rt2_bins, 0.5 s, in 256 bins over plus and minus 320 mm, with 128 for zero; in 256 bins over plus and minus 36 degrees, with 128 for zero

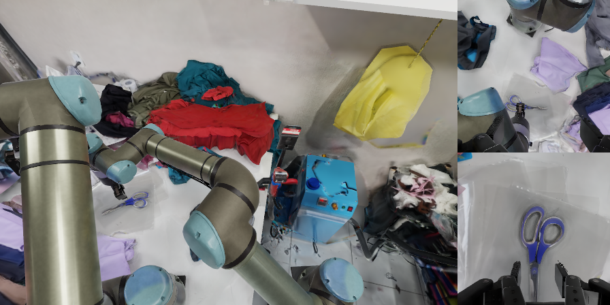R 371 469 98, 0 0 -100, -89 -45 0, 44. L 233 453 469, 0 0 -100, -50 86 0, 88. Camera -118 69 967, 62 -4 -78, -5 -100 2

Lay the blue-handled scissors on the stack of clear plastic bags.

0 142 98 158 128 128 128 127 128 128 128 128 128 128 0
